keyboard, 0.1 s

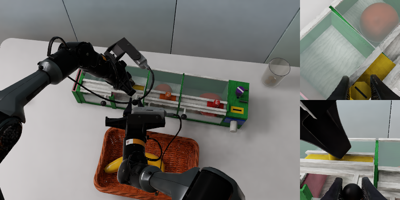R -44 809 358, -5 29 95, 99 11 2, 18. L -63 795 419, 43 89 13, 58 -17 -80, 17. Camera 939, 0 91 41, 100 0 0

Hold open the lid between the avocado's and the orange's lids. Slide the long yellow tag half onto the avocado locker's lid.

R> f2 k1 x7 L> f1 s1 i1 x7
